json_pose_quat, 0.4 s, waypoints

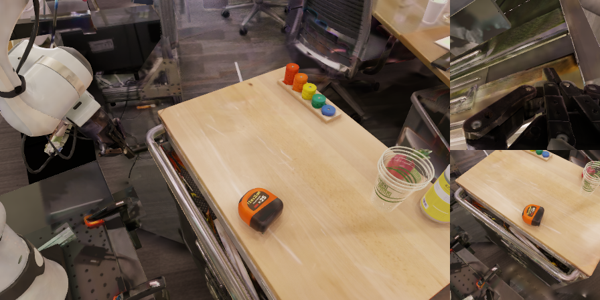R 272 262 -46, 41 -24 -88, 47 88 -2, 0. Camera 234 -357 595, 31 59 -74, 89 -46 0
{"arm": {"position": [0.272, 0.262, -0.046], "rotation": [0.237, 0.234, 0.940, -0.070], "gripper": 0.000}}

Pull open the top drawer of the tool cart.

{"arm": {"position": [0.314, 0.307, -0.109], "rotation": [0.277, 0.253, 0.922, -0.093]}}
